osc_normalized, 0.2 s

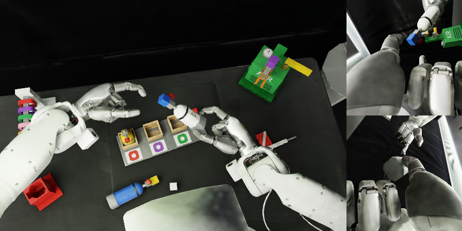R 415 -90 199, 35 93 -12, -88 37 28, 40, tips -55 -70 201, -52 -120 200, -27 -76 100, -7 -79 93, 14 -82 85. L 476 60 264, -38 -93 -3, 83 -32 -45, 57, tips -52 63 198, -51 130 199, -26 77 98, -6 78 94, 16 80 88. Camera 170 25 1028, 32 -6 -94, -18 -98 0

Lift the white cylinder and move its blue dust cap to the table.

[0.000, 0.000, 0.000, 0.000, 0.000, 0.000, 1.00, 0.000, 0.000, 0.000, 0.000, 0.000, 0.000, 0.000, 0.000, 0.000, 0.000, 0.000, 0.000, 0.000, 0.000, 0.000, 0.047, -0.135, 0.069, 0.022, -0.221, 0.005, -0.21, 0.000, 0.000, 0.000, 0.000, 0.000, 0.000, 0.000, 0.000, 0.000, 0.000, 0.000, 0.000, 0.000, 0.000, 0.000]
